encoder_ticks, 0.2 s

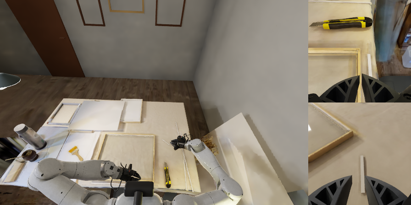R joints -20 -15 3 -92 67 20 34, 497 -230 79, 46 65 -61, 77 -63 -9, 17. L joints 130 33 -99 -142 -65 -3 -14, 205 34 84, 0 -77 -64, -100 0 1, 13. Camera -60 -45 1136, 71 -1 -71, 2 -100 3
1823,1872,2087,997,2814,2275,2431,17,3532,2426,925,434,1309,2009,1892,13

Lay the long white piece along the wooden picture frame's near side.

1830,1879,2093,992,2816,2276,2432,18,3512,2421,931,432,1306,2010,1887,13
